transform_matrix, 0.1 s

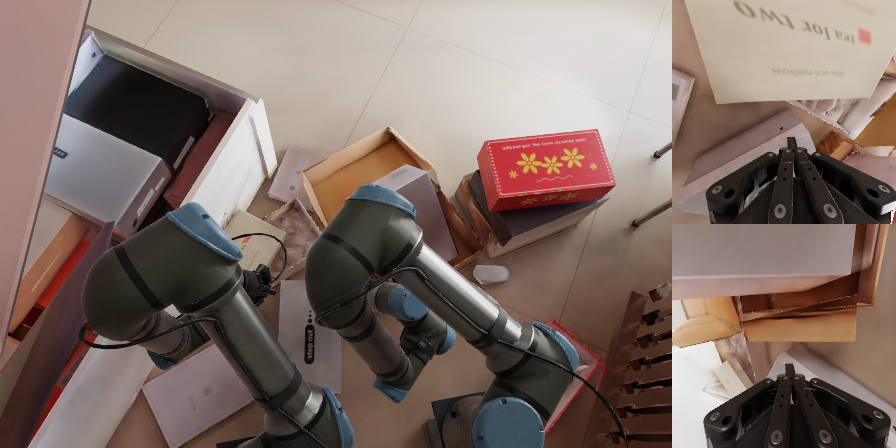R 400 -39 144, 38 32 -87, -85 -25 -46, 0. L 436 171 139, 2 -44 -90, 80 -53 27, 0. Camera 52 63 1579, 35 -7 -93, -18 -98 0
right matrix: 0.362 -0.853 0.377 0.400 -0.915 -0.247 0.320 -0.039 -0.179 -0.461 -0.869 0.144; gripper: 0.000
left matrix: 0.601 0.799 0.017 0.436 0.724 -0.535 -0.435 0.171 -0.339 0.274 -0.900 0.139; gripper: 0.000

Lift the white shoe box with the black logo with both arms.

right matrix: 0.417 -0.809 0.414 0.398 -0.895 -0.286 0.343 -0.036 -0.159 -0.513 -0.843 0.101
left matrix: 0.572 0.820 0.011 0.434 0.751 -0.519 -0.409 0.171 -0.330 0.242 -0.912 0.105
